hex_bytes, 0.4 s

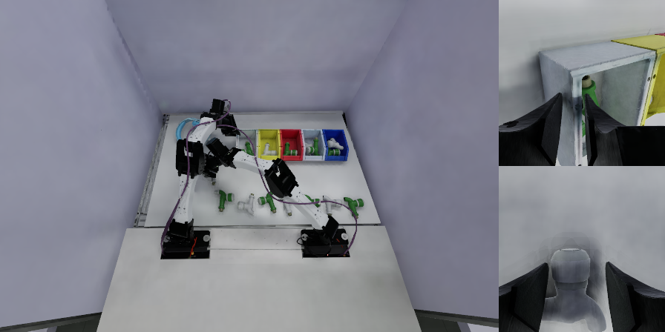R -228 933 532, -78 62 1, -7 -10 99, 57. L -69 886 746, 49 75 45, 84 -54 -2, 22. Camera 965, 0 86 52, 100 0 0

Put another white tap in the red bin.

81C8118598018127E966D800800800800800800F98
